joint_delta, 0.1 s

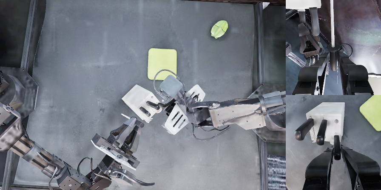R joints 13 -8 31 -27 44 68, -27 -81 141, 21 47 -86, 80 -59 -13, 10. L joints -38 30 8 92 97 -90, -88 8 213, 82 -56 11, 39 70 60, 15. Camera -164 -12 973, 20 1 -98, 6 -100 1

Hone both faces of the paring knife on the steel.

R500500500499500500521 L500500500500500500485
